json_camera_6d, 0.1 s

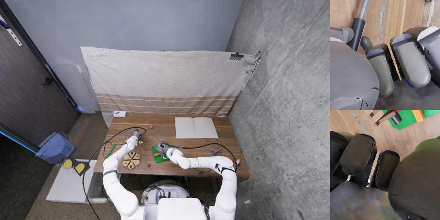R -46 364 1149, -9 62 78, 43 73 -53, 92, tips -25 -114 238, -28 -219 239, 4 -138 136, 28 -137 128, 36 -151 114. L -327 292 1444, -66 29 70, 33 -72 61, 14, tips -50 156 218, -49 177 219, -24 140 124, -1 144 121, 16 150 113. Camera 1317, 1 -67 -74
{"right": {"position": [-0.046, 0.364, 1.149], "rotation": [0.898, -0.291, 0.329, 0.431, 0.732, -0.528], "gripper": 0.092, "thumb": [-0.025, -0.114, 0.238], "index": [-0.028, -0.219, 0.239], "middle": [0.004, -0.138, 0.136], "ring": [0.028, -0.137, 0.128], "little": [0.036, -0.151, 0.114]}, "left": {"position": [-0.327, 0.292, 1.444], "rotation": [-0.678, -0.630, -0.378, 0.329, -0.720, 0.611], "gripper": 0.014, "thumb": [-0.050, 0.156, 0.218], "index": [-0.049, 0.177, 0.219], "middle": [-0.024, 0.140, 0.124], "ring": [-0.001, 0.144, 0.121], "little": [0.016, 0.150, 0.113]}}

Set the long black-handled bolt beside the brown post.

{"right": {"position": [-0.046, 0.363, 1.149], "rotation": [0.898, -0.292, 0.329, 0.431, 0.731, -0.528], "gripper": 0.094, "thumb": [-0.025, -0.114, 0.238], "index": [-0.028, -0.219, 0.239], "middle": [0.004, -0.138, 0.136], "ring": [0.028, -0.137, 0.128], "little": [0.036, -0.151, 0.114]}, "left": {"position": [-0.322, 0.283, 1.425], "rotation": [-0.775, -0.560, -0.292, 0.313, -0.742, 0.592], "gripper": 0.000, "thumb": [-0.050, 0.156, 0.218], "index": [-0.049, 0.177, 0.219], "middle": [-0.024, 0.140, 0.124], "ring": [-0.001, 0.144, 0.121], "little": [0.016, 0.150, 0.113]}}
